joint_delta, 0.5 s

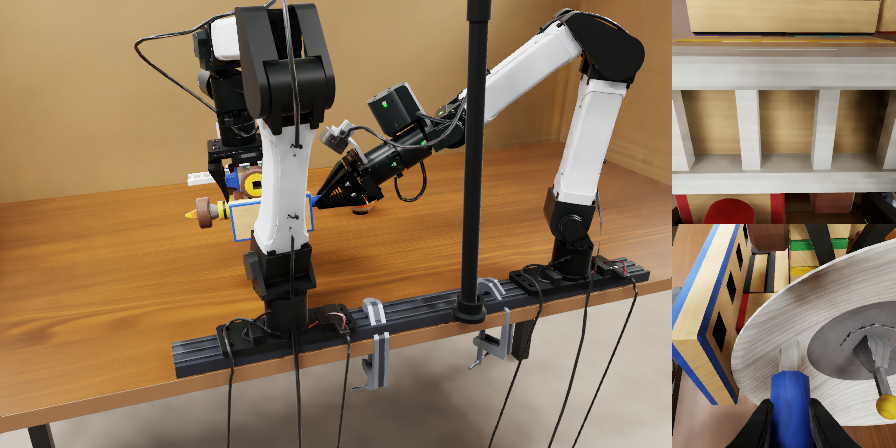R joints 62 85 43 11 -16 -10, 151 145 158, 13 86 -50, 99 -16 -2, 17. L joints 8 74 66 -82 4 14, 197 260 170, 1 -9 -100, -14 -99 9, 63. Camera -722 420 517, 87 -30 -40, -33 -95 -1

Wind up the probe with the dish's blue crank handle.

R512516454553513504483 L497502504490498514460
